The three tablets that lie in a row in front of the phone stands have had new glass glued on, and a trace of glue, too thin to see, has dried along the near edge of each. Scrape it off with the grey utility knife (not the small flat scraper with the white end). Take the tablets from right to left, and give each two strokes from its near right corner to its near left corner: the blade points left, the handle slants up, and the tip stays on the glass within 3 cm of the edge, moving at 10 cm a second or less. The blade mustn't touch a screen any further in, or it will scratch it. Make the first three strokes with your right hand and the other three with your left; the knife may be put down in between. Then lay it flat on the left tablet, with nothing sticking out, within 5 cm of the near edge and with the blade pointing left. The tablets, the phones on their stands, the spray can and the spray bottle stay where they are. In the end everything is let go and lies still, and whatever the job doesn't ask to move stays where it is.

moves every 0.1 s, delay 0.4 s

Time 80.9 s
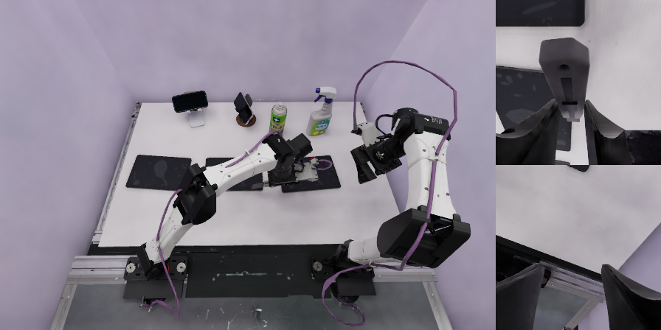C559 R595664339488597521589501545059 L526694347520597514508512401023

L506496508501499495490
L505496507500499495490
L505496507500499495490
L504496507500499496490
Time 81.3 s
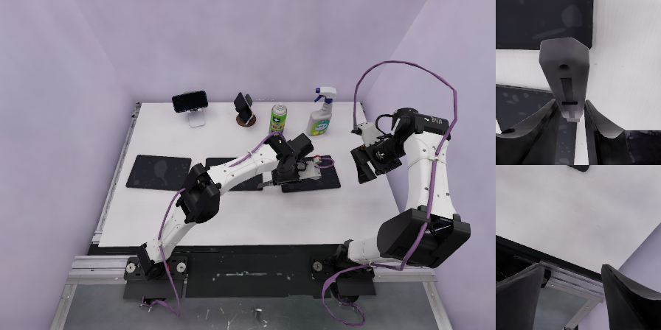C559 R595664339488597521589501545059 L530696350525596515509513401023

L503497505501499497490
L502497503
L503497500
L501498499
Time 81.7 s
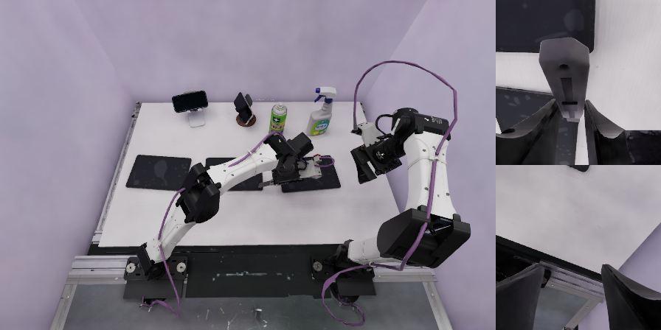C559 R595664339488597521589501545059 L531696351527595515509513401023

L500498498
L500498498
L500503500
L499508503500500499490
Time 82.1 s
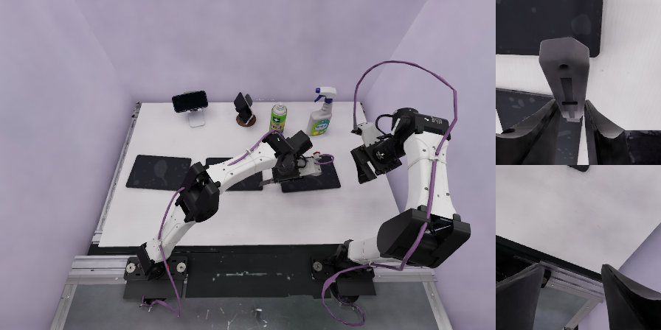C559 R595664339488597521589501545059 L531696352529594516510513401023

L499513505
L498516505
L499510506
L500505506
L499503504
L499503502
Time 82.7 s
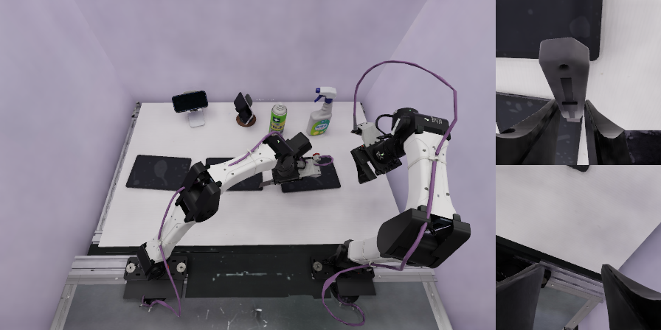C559 R595664339488597521589501545059 L531698352529594515510513401023

L498503501
L497507503
L498509504500501500490
L498508504
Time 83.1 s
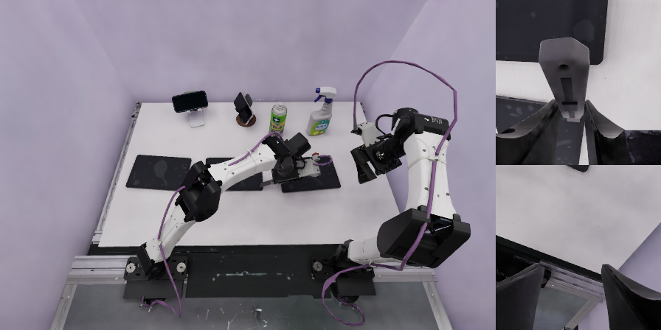C559 R595664339488597521589501545059 L532699353530594516511513402023

L499506503
L500500500
hold
hold
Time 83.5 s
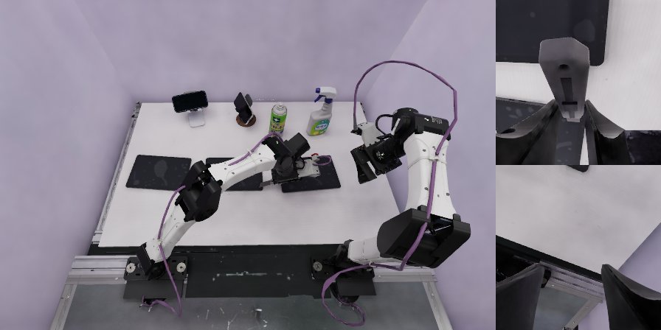C559 R595664339488597521589501545059 L531701354530594516511513401023

hold
L497498501501500499490
L495495503501501498490
L488496503
L481496504
L475497505
L470499506
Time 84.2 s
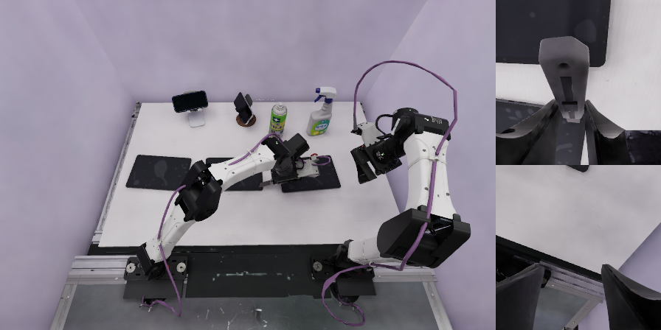C559 R595664339488597521589501545059 L531701354531594516511513401023

L470497505
L471495502
L474492501
L476489500
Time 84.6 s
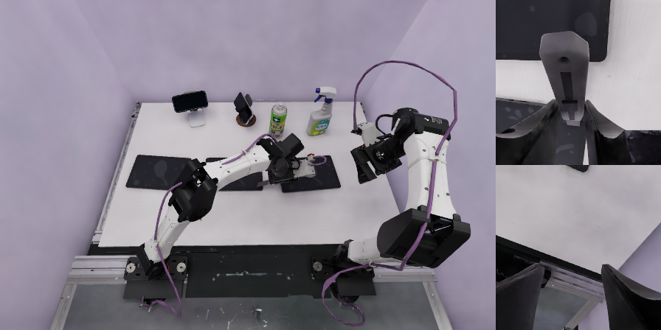C559 R595664339488597521589501545059 L528702354534593516510513401023

L478489501
L479488501
L480488502
L480488502
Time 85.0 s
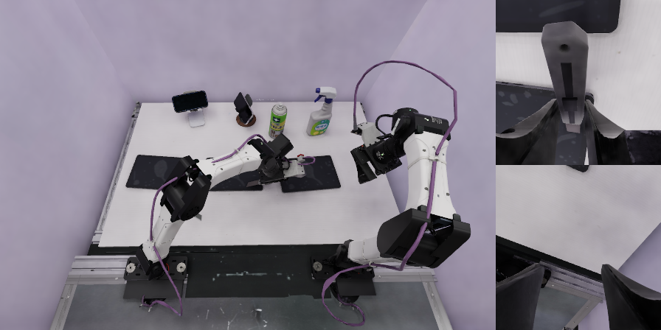C559 R595664339488597521589501545059 L520704355531594515510512401023

L480488502
L480488502502500498490
L480489502
L481489502
